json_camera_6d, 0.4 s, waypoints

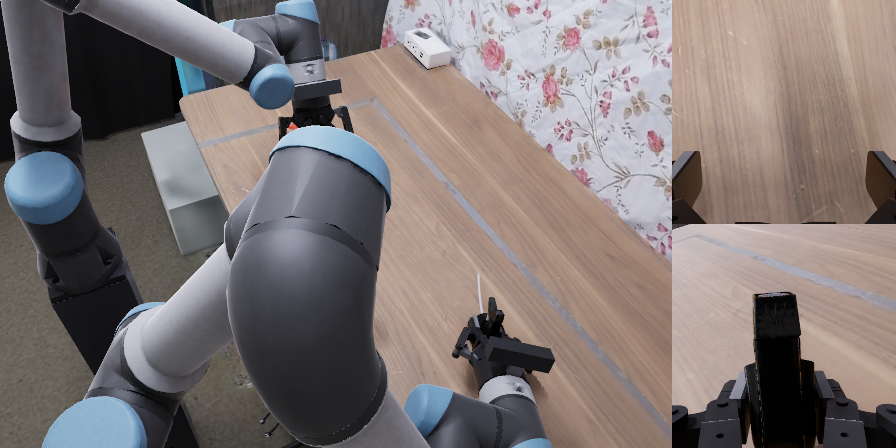R 253 175 988, 5 -46 89, 97 22 6, 30. L -32 -129 1179, 14 94 30, -96 21 -19, 85. Camera 887, 0 -68 -73
{"right": {"position": [0.253, 0.175, 0.988], "rotation": [0.220, -0.860, -0.460, 0.974, 0.216, 0.061], "gripper": 0.030}, "left": {"position": [-0.032, -0.129, 1.179], "rotation": [0.245, 0.258, -0.935, -0.959, 0.208, -0.194], "gripper": 0.085}}

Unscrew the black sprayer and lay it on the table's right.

{"right": {"position": [0.252, 0.184, 0.998], "rotation": [0.226, -0.858, -0.461, 0.973, 0.221, 0.065], "gripper": 0.000}, "left": {"position": [-0.058, -0.209, 1.279], "rotation": [0.262, 0.516, -0.816, -0.963, 0.197, -0.185], "gripper": 0.085}}
